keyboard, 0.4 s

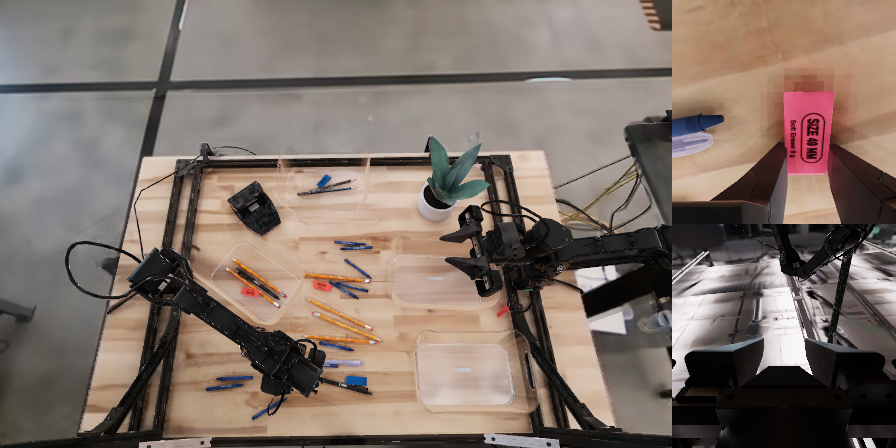R 210 760 295, -95 -29 -8, 10 -6 -99, 42. L -131 1020 131, 5 99 16, -97 0 26, 18. Camera 1033, -2 91 42, 100 2 0

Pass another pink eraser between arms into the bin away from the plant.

L> r11 x18
